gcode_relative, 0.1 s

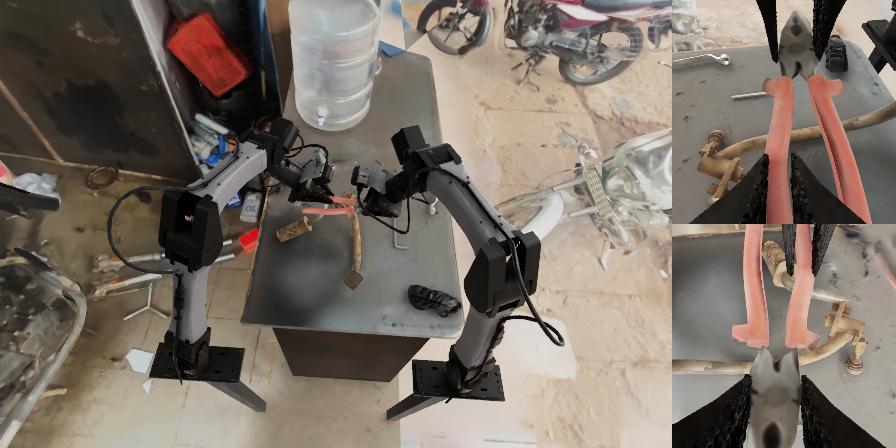R 350 -73 188, 8 55 -83, 99 -13 1, 34. L 378 24 176, -14 -81 -57, -99 16 0, 16. Camera -162 -9 922, 53 1 -85, 6 -100 2

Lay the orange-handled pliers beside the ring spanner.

T1 G91 G1 X-0.5 Y0.1 Z-2.5 A-0.1 B0.3 C0.1 S0.0
T2 G91 G1 X0.0 Y0.0 Z0.0 A0.0 B0.0 C0.0 S30.0
